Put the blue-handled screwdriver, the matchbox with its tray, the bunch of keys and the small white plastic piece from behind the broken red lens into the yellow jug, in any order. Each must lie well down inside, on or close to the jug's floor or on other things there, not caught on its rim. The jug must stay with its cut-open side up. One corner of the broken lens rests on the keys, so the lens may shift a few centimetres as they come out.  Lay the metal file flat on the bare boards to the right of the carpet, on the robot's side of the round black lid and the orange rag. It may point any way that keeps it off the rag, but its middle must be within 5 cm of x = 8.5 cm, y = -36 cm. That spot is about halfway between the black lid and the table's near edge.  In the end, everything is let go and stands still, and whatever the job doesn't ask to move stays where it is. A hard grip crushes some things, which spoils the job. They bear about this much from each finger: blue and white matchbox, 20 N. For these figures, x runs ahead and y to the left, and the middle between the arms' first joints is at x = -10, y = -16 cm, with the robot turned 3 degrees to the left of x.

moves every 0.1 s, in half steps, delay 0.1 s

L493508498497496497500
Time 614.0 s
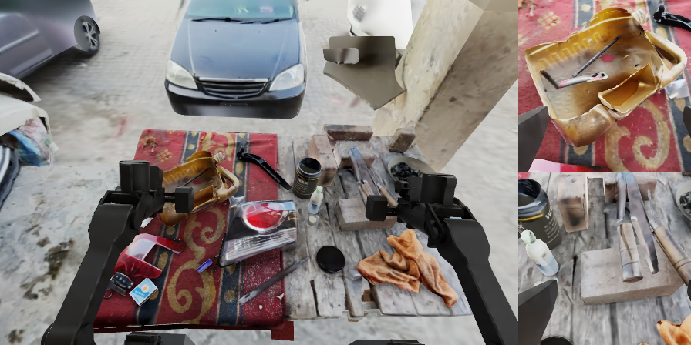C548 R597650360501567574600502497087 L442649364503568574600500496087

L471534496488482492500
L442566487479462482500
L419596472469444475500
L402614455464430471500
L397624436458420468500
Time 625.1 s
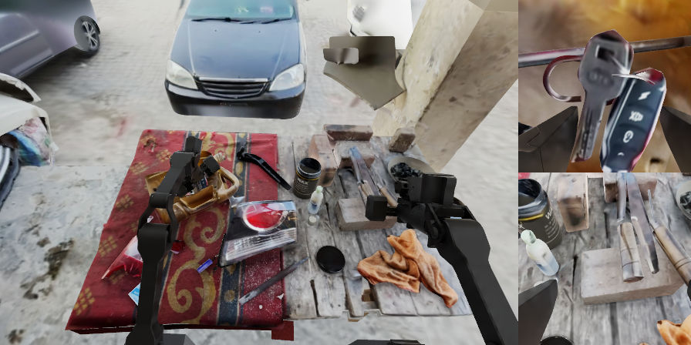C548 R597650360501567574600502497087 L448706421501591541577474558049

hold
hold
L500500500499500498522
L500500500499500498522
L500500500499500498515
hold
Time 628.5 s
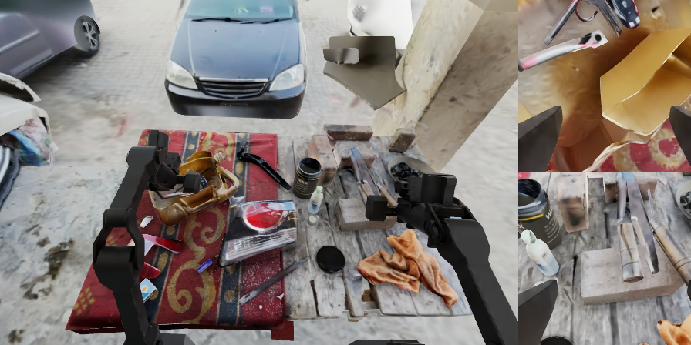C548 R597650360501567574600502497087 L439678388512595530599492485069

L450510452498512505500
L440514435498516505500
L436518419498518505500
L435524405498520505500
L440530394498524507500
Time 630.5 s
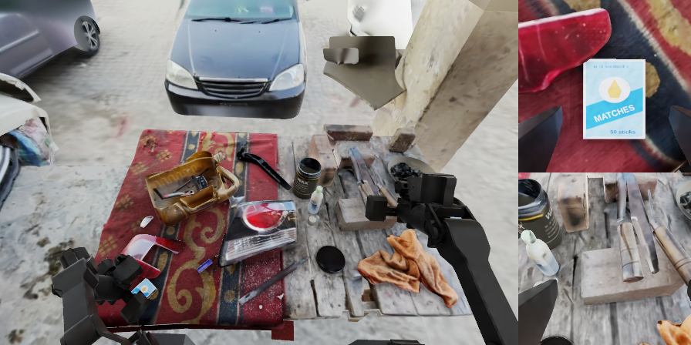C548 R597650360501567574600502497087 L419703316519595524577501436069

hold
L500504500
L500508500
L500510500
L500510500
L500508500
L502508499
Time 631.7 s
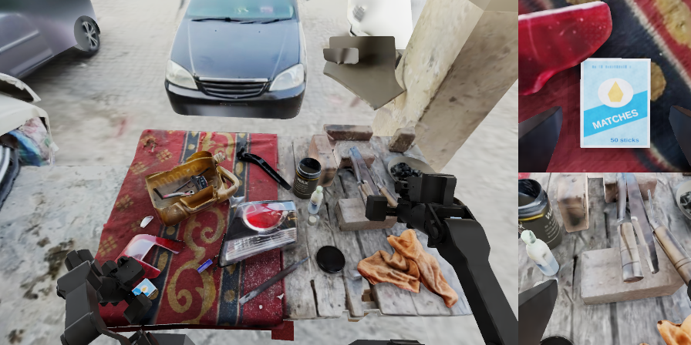C548 R597650360501567574600502497087 L419707316519595525577501436069

L501506502
L503506501
L503508501
L503510501
L501508502
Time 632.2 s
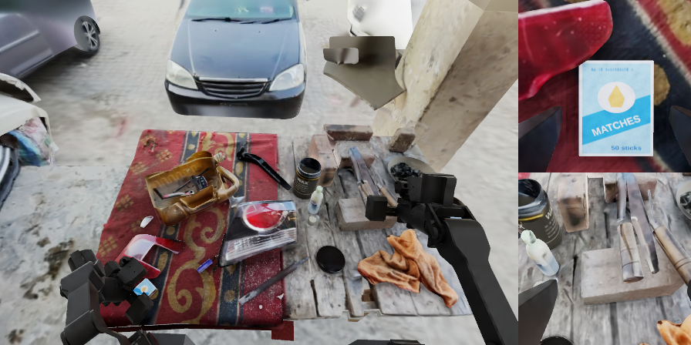C548 R597650360501567574600502497087 L420709317519595525577501436069

L501508504
L501508504
L503506501
hold
hold
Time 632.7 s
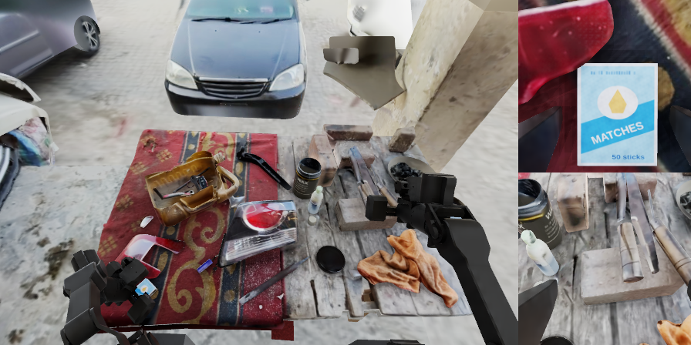C548 R597650360501567574600502497087 L420710317519595525577501436069

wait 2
L500502500499500498495
L500500500499500498495
L500500500500500500495
L500500500500500500495
L500500500499500498495
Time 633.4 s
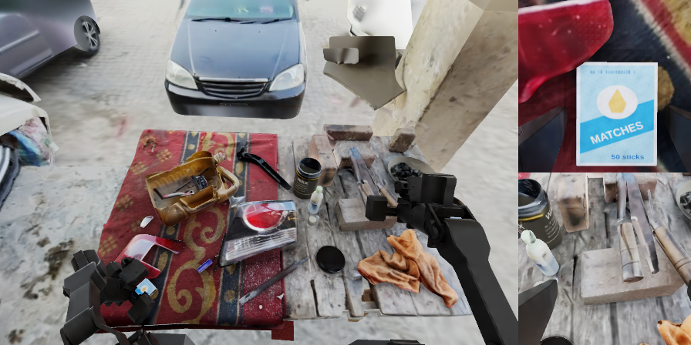C548 R597650360501567574600502497087 L420711317520595524577500436060

L500500500500500500495
L500500500500500500495
L500500500500500500495
L500500500500500500496
L500500500500500500495
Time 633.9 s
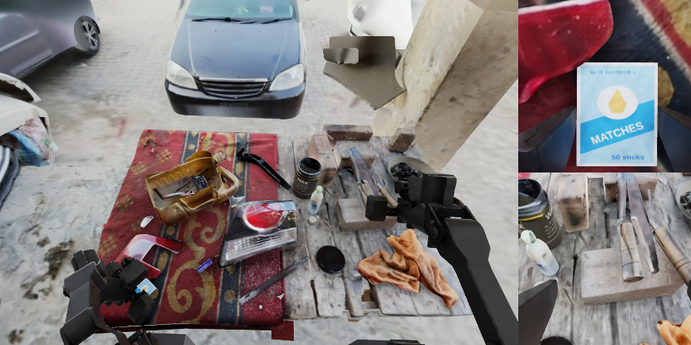C548 R597650360501567574600502497087 L420711317520595524577500436049

hold
hold
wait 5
L499496492500500500495
L500492483500500500495
L500468487
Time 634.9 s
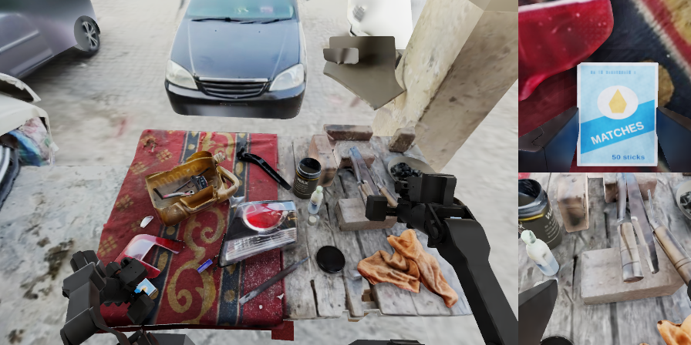C548 R597650360501567574600502497087 L420710316519595524577500437046

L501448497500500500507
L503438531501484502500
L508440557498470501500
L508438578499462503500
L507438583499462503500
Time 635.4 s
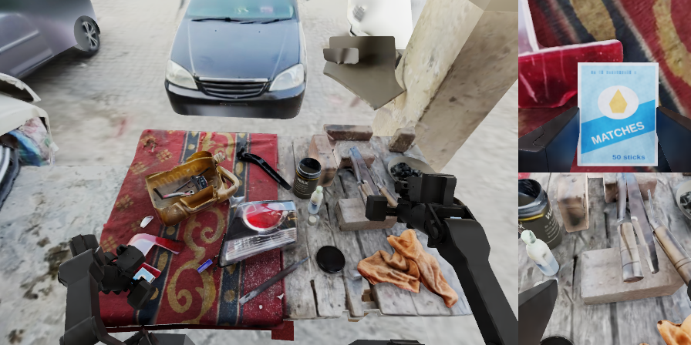C548 R597650360501567574600502497087 L421697323516595526585500447045

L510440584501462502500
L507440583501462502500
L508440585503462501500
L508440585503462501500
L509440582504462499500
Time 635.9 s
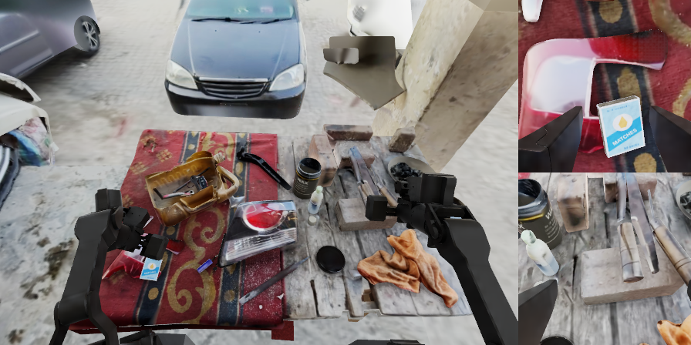C548 R597650360501567574600502497087 L423683344504596529597503477043

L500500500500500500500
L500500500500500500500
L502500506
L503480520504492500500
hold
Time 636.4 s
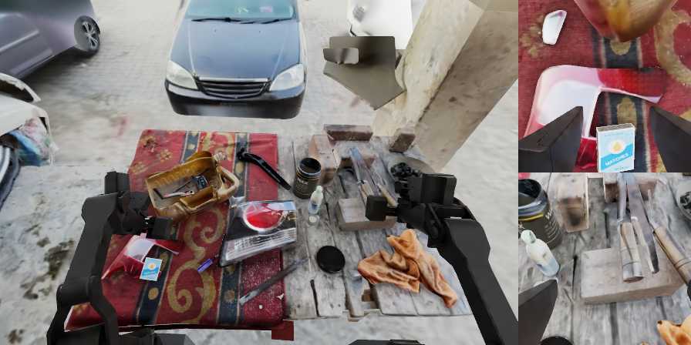C548 R597650360501567574600502497087 L424678351501595530599503487042

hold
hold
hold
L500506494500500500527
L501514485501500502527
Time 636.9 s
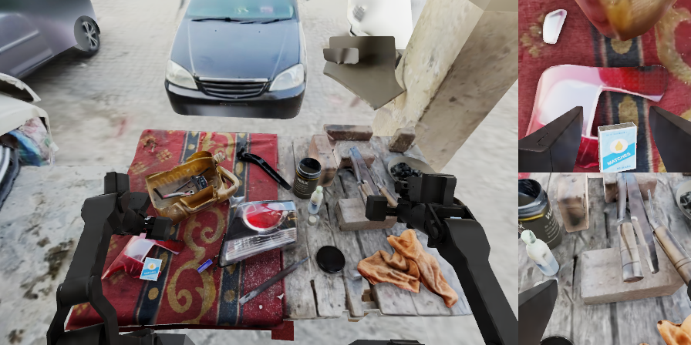C548 R597650360501567574600502497087 L424679350501595530599503487048

L503516480501500504515
L501516478502498506500
L502518478500498506500
L502518478503498508500
L502518478503498509500
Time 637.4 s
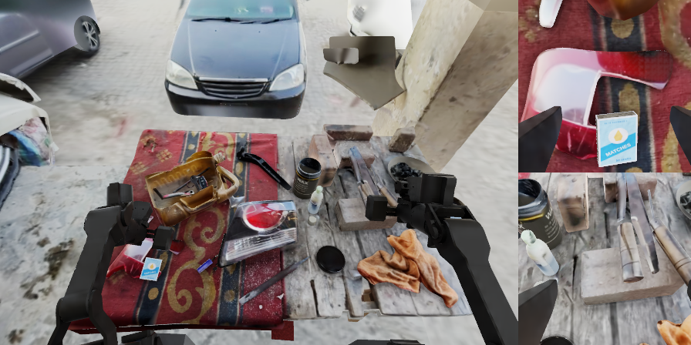C548 R597650360501567574600502497087 L424683345497595531599507487070

L501518478503498509500
L502518478502498510500
L502518478501498508500
L502518476502498510500
L501516478503498509500
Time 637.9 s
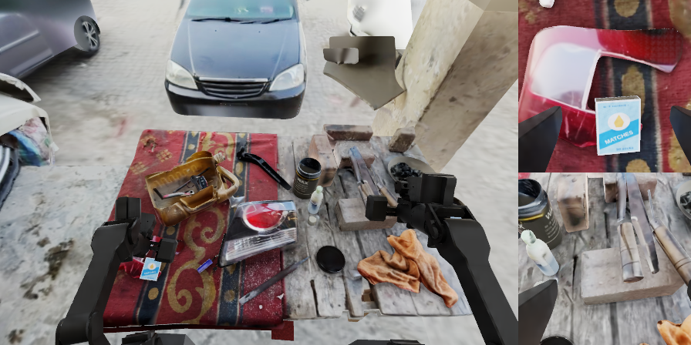C548 R597650360501567574600502497087 L425687339489594532598516489070

L501510487502500506500
L500510489501500504500
L501512487502498506500
L501512485502498506500
L501510487502500506500
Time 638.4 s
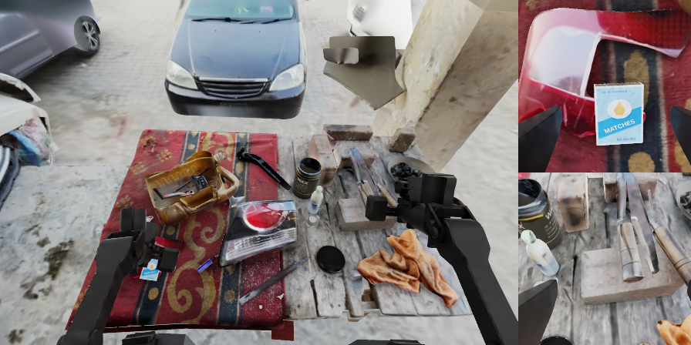C548 R597650360501567574600502497087 L425691335483593534597521490070

L500508487
L502510489501500504500
L500510489500498504500
L501508491
L501504491
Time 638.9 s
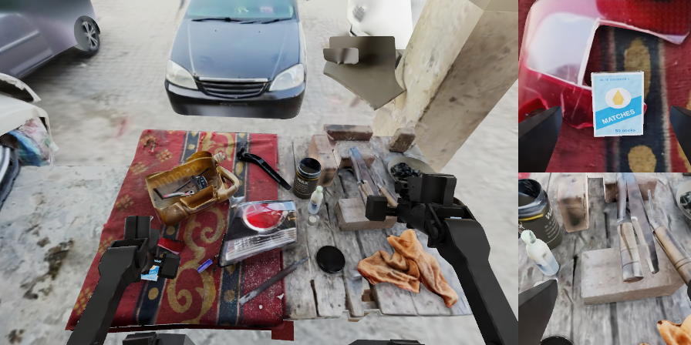C548 R597650360501567574600502497087 L425693333480592534596525491070

L502506493501500502500
L502506493
L500506494501500504500
L500504494
L502506493
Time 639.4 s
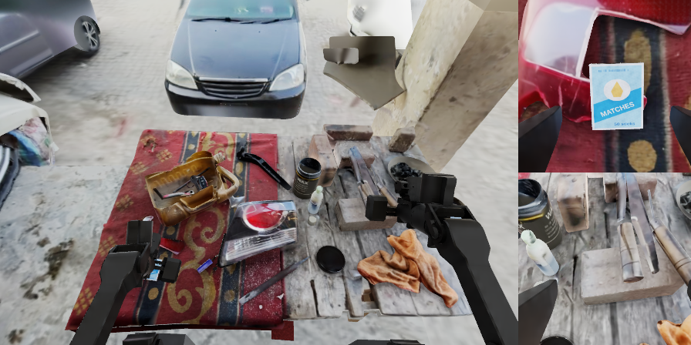C548 R597650360501567574600502497087 L426694331478591535596527491070

L502504493
L502506493
L501506491
L501506491501500502500
L500506494
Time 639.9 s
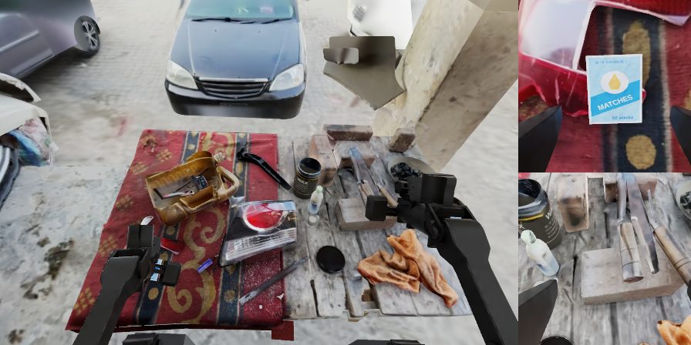C548 R597650360501567574600502497087 L426696329477591535596527491070

L500504496
hold
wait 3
L499502503
L500506504502498499500
L500508504
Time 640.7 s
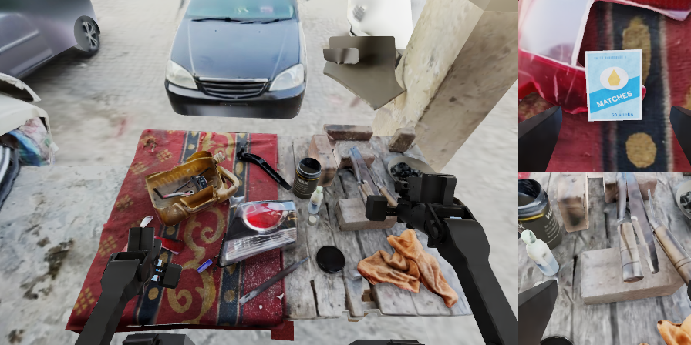C548 R597650360501567574600502497087 L426697328477590536596528491070

L499508503
L499506503
L499506503501500497500
L497506503
L497510503499498498500
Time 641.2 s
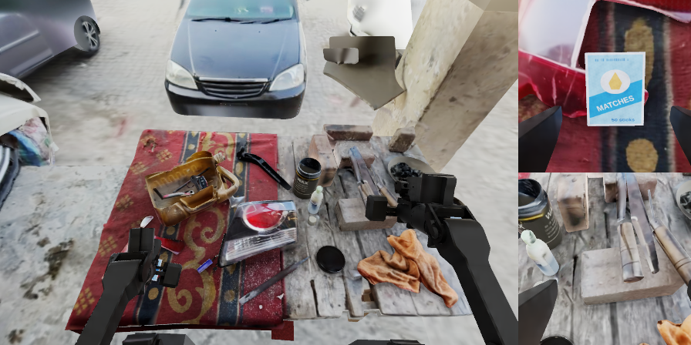C548 R597650360501567574600502497087 L425698329477590536596527493070

L500508504
L499510503499498498500
L499508503
L499508503
L500508504
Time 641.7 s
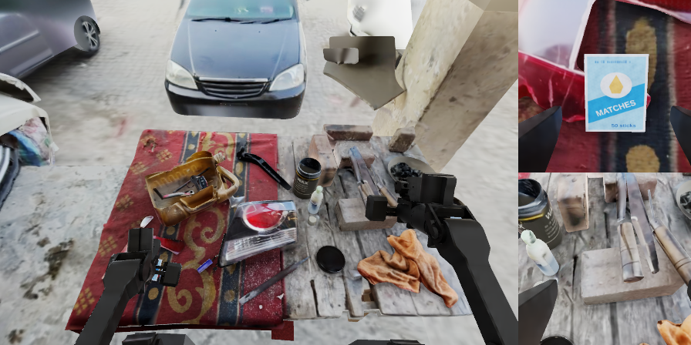C548 R597650360501567574600502497087 L425700330477591536596526494070

L499510503
L500508504
L500508504
L499508503
L499508503
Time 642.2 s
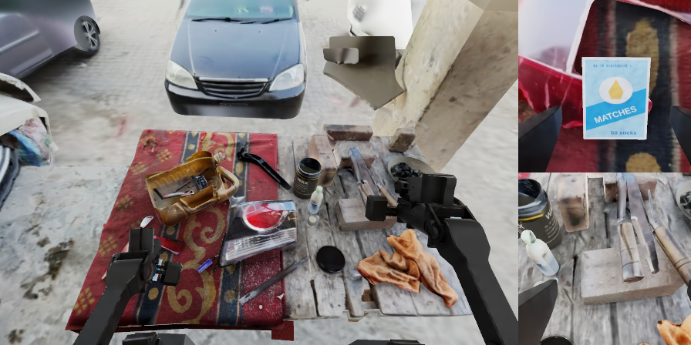C548 R597650360501567574600502497087 L424702331477591536596526495070

L499508503
L499510503
L500510504
L500508504
L499508503
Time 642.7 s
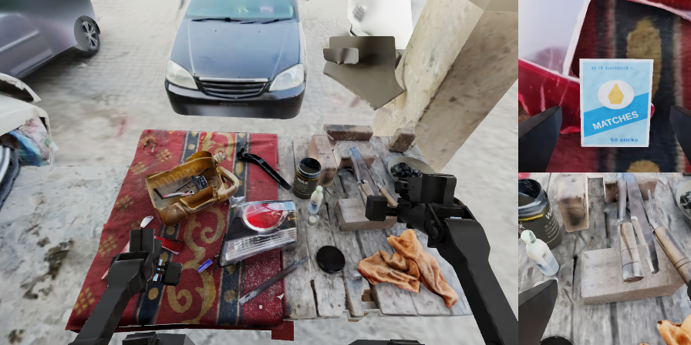C548 R597650360501567574600502497087 L424704332477591536596526495070

L500506504
L499510503
L497508503
L497508503
L500508504
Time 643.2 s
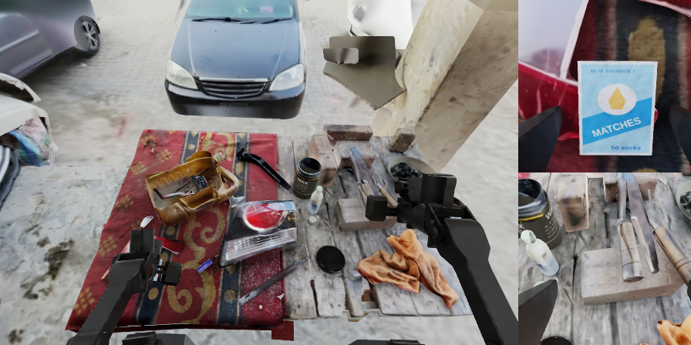C548 R597650360501567574600502497087 L423706332477591536596526495070

L500508504
L501506502
hold
hold
hold
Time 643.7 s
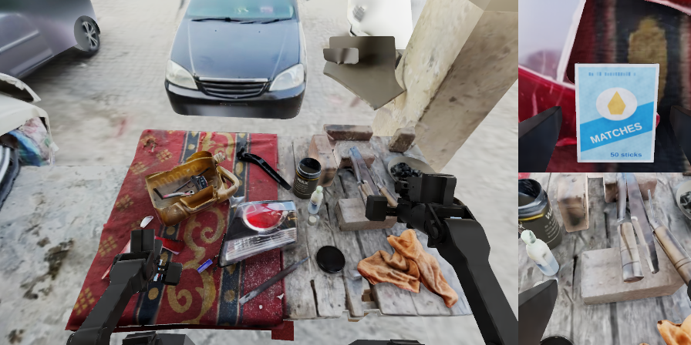C548 R597650360501567574600502497087 L423707333478591536596526494070

hold
L500500500500500500495
L500500500500500500495
L498500501500500500495
L500500500500500500495
L500498500502500499495
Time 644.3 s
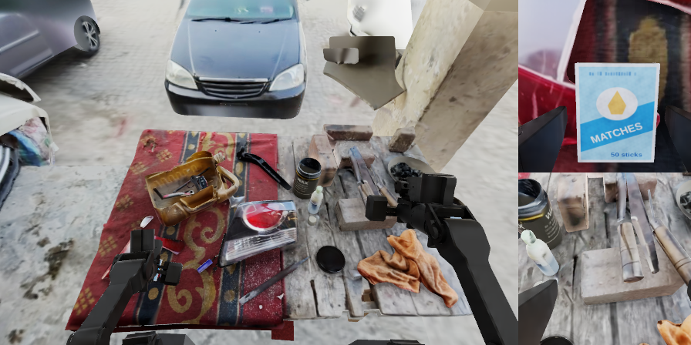C548 R597650360501567574600502497087 L423707333478591536596526495059

L500498500502500499495
L500500500500500500495
L501500502500500500495
L498500501500500500495
L499500498500500500495
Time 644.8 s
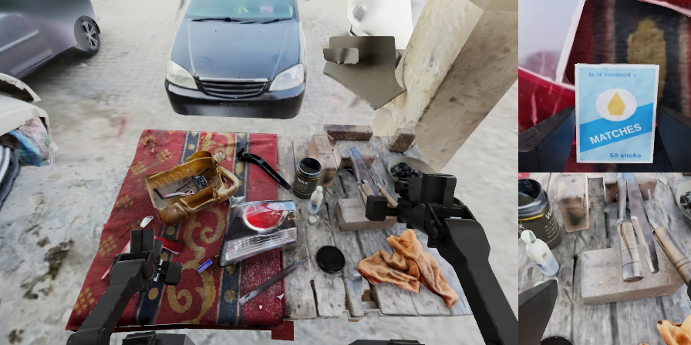C548 R597650360501567574600502497087 L423707333478591536596526494049

hold
hold
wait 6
L501500502500500500495
L501500502500500500495
hold
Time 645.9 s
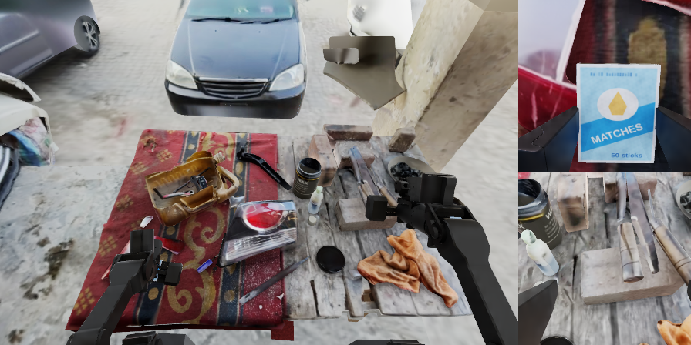C548 R597650360501567574600502497087 L423707333478591536596526494046

L500500500500500500507
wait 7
L500490500
L500482500
L501466508
L500452517
L503446542501498497500
